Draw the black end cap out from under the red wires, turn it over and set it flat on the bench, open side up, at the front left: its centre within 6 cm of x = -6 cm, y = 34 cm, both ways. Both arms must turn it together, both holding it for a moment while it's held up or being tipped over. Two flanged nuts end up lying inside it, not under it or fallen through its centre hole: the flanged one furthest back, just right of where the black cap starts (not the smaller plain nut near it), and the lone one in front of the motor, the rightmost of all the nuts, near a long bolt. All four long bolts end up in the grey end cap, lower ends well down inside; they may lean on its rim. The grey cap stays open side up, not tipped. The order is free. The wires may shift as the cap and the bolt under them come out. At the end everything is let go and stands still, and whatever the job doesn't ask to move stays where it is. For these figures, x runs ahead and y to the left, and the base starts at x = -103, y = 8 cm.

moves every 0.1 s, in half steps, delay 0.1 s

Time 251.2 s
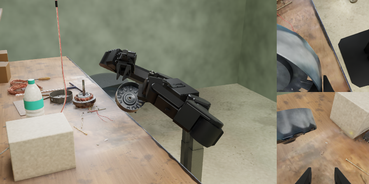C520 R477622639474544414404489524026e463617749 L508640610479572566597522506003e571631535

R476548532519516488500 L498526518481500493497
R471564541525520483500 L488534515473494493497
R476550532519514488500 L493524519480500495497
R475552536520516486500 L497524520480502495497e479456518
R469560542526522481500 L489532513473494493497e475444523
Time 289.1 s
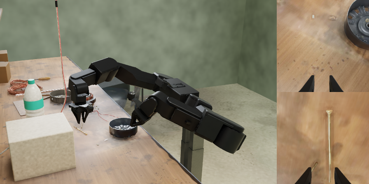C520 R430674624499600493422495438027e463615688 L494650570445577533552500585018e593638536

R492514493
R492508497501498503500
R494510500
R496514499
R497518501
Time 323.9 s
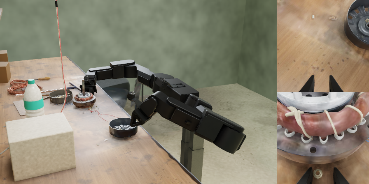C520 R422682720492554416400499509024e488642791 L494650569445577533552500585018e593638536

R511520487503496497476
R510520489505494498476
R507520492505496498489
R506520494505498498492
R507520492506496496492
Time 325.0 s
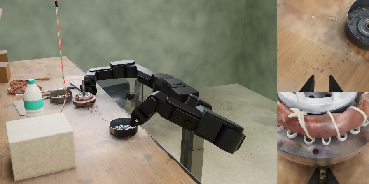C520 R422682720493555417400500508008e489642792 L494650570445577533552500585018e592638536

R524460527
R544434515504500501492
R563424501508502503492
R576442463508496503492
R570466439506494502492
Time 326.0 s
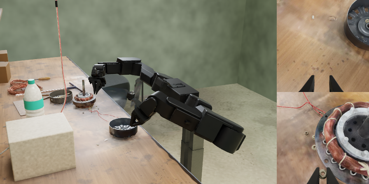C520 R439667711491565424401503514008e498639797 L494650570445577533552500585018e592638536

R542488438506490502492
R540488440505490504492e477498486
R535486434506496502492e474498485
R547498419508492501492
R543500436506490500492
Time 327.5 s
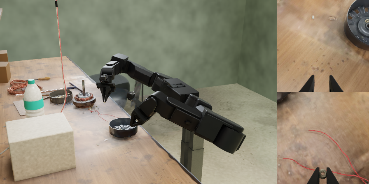C520 R455663669491575435401501515008e476628776 L494650570445577533552500585018e592638536

R546500427509492499492
R544500445508490503492
R536492451505494504492
R531488445506498502492
R544488426509494503492
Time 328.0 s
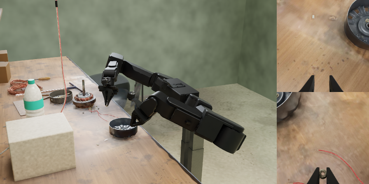C520 R461663654492579439401503516008e467623761 L494650570445577533552500585018e593638536

R533488446508494503492e475482437
R529488453506496502492e480488442
R521490444503502499492
R533498429508498501492
R529496447506496502492
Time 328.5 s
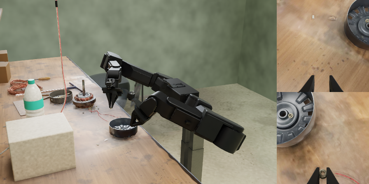C520 R467661641492582443401501516008e462618746 L494650570445577533552500585018e593638536

R523490451504498501492
R519484445504504499492
R529484428508500503492e492486406
R527486446505496504492e492494430
R523490446502498501492
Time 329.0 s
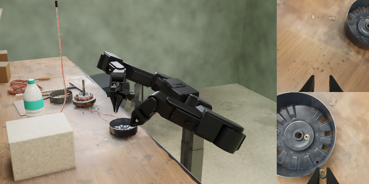C520 R475660625493585448401500514008e460613725 L494650570445577533552500585018e592638536

R516498446505504498492
R525498435507500498492
R528498448506498500492
R513498462e502504452
R510500470504502501492e500508462
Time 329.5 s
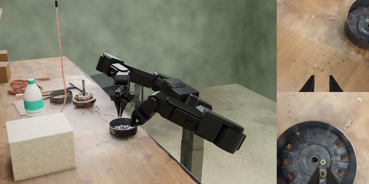C520 R479660614493588453401501516008e460612710 L494650569445577533552500585018e593638536

R510502470
R514510473
R509506480
R503506484
R503504486
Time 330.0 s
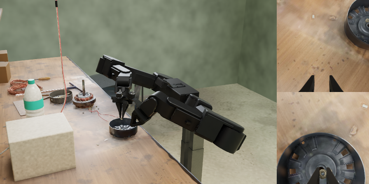C520 R481661609493588453401501516008e460613704 L494650569445577533552500585018e593638536

R503510491
R503514492
R505518493
R504516495
R503512499
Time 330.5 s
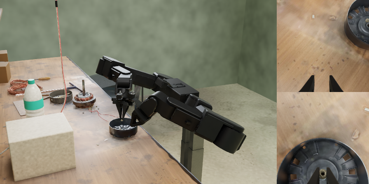C520 R481662607493588452401501517008e460613702 L494650569445577533552500585018e593638536

R502506501
R502506501
R502506501
R502506501
R502506501
R503504499
R503504499
hold
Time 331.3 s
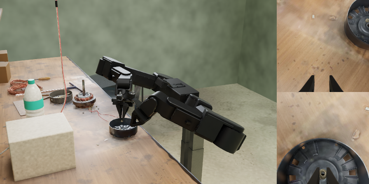C520 R481663607493588453401501517008e460614701 L494650569445577533552500585018e593638536

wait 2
R502512501
R502524501
R508548503
R511560504
R513558505504496499492
R511548504
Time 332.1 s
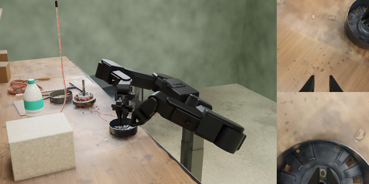C520 R481671606492588453402501518008e458618700 L494650569445577533552500585018e593638536

R508530503
R509520505e492520497
R505508504500498500514e494514498
R509506503501498498511
R508498503501498498508
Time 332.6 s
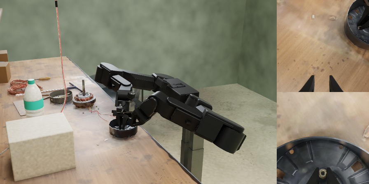C520 R481677606491588453402500518013e457622698 L494650569445577533552500585018e593638536

R508498503
R506498500
R506496500
R507486505
R506474506
R506448513
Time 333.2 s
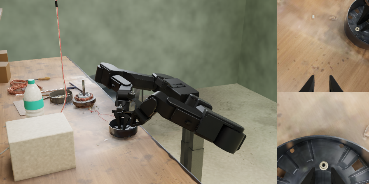C520 R481677607492588454402500517018e457621699 L494650569445577533552500585018e593638536

R504424520
R494408540494500504500
R487412561493502502500
R486422582493500502500e499484601
R488428589492500504500e499492608
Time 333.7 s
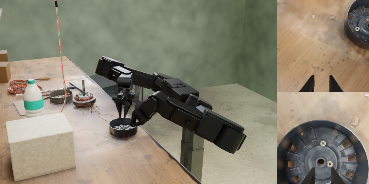C520 R481662615493588454401501517018e458615709 L494650569445577533552500585018e593638536

R493446569492498504500
R497460550495498502500
R502478524
R507488511
R506490506
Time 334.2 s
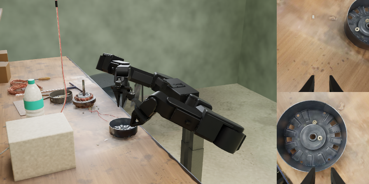C520 R479653627492587451402501517018e458615724 L494650570445577533552500585018e593638536

R504490508
R504490506
R504490506
R504490508
R504490508
R504490508
R504490508
R504490508
R502490505
R501494503
hold
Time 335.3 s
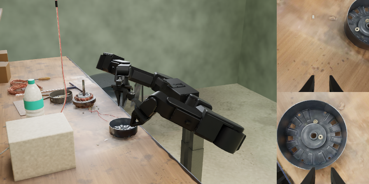C520 R479652628492587451401500517018e459614724 L494650570445577533552500585018e593638536

hold
hold
hold
hold
hold
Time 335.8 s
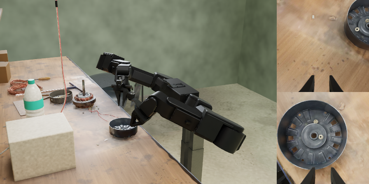C520 R480652628492587451401500517018e459614725 L494650570445577533552500585018e593638536

hold
hold
hold
hold
hold
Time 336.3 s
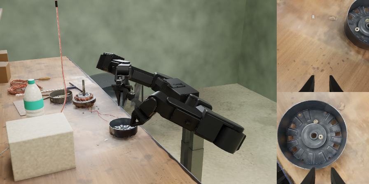C520 R480652628492587450401500517018e459614725 L494650570445577533552500585018e593638536

hold
hold
hold
hold
hold
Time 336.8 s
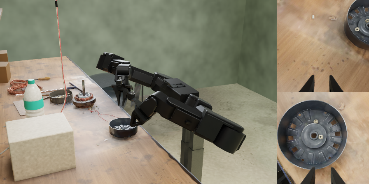C520 R480652628492587450401500517018e459614725 L494650570445577533552500585018e593638536

done
